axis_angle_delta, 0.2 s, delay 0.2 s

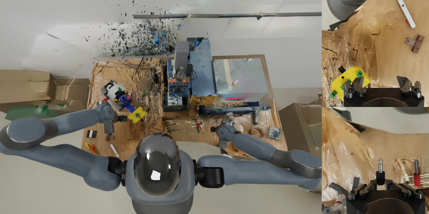R 293 -371 48, 33 -4 -94, 10 100 -1, 19. L 319 249 168, 17 -7 -98, -8 99 -8, 75. Camera -16 -15 1283, 36 1 -93, -1 -100 -1

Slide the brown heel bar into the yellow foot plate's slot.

right position: 0.0 0.0 0.0; gripper: 0.3
left position: -1.1 1.9 -0.7; rotation: -0.04 0.19 0.98 10.7; gripper: 7.6
